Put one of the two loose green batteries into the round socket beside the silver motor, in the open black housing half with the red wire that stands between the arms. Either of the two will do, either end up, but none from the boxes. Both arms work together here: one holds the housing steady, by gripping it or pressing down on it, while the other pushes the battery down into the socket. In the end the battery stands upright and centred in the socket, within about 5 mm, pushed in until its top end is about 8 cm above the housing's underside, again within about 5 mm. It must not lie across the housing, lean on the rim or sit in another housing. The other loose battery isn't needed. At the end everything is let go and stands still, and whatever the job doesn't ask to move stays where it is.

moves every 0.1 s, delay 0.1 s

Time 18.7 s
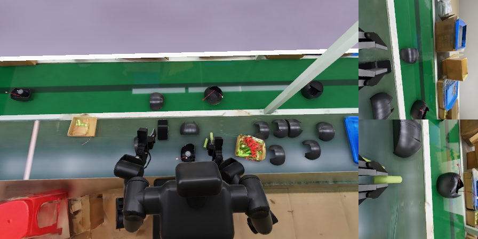C572 R553830323497568574600508497016e595775210 L459789330511559580599498487038e440781215

R500480499499506509490 L497501500
R497479494495509513490e492499493
R497475494495511514490e492499493
R497478494495510514490 Le480493500
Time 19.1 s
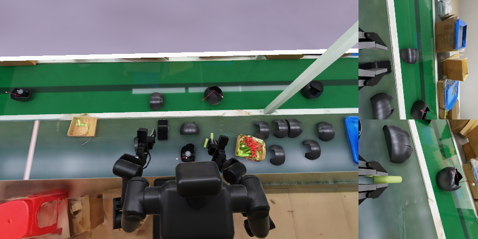C572 R552821321493572569595526483016e590775206 L459790330511559580599498487038e436780214

R497482492494509514490 Le477492500
R498483493494509514490e496499495 L496502500
R497484493493509515490e503498498
R497486493493508514490
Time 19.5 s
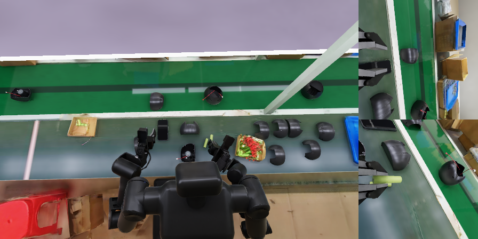C572 R549815316485577562584543467016e587775204 L459790330511559580599499487038e432778215

R497487493493508513490 Le483493500
R496488492492509514490e504498498 Le481492500
R496489492491508514490e512497500 L510505497499504501500
R494491490491506513490 L524508495499509500500
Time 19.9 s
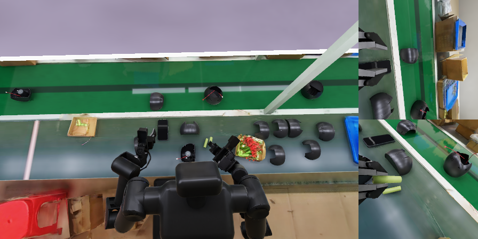C572 R548811313476580555571553453016e587774203 L459790330512559580599499487038e428777215

R494490493492507512490 L534511493499514501500
R495491493491507512490e509498501 L535513492498517502500
R497493496494505508490e520496504 L525510494498512501500
R496495494494504508490 L522508496499512501500
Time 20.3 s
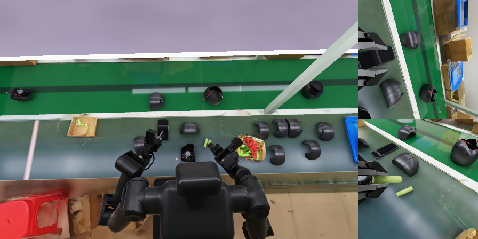C572 R546808309467582547555557439016e589773203 L472794327526561575594501467038e420773218

R491493491491505512490 L528510494499517501500
R493493492489507512490e508499503 L528511494499519502500e467483523
R493492493489507513490e513498504 L526512494498519502500
R491493491489505512490 L524512494498519502500
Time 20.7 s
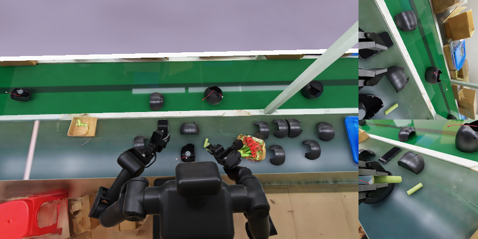C572 R543807305457582538540555427016e592773203 L482798325542562566584502446038e412769224

R491494492488506511490 L522511495498519502500
R491494493488507512490e505500504 L521511495498518502500
R491494494488508512490e511498504 L520511496499518502500
R490496492488506510490 L520512495499518502500
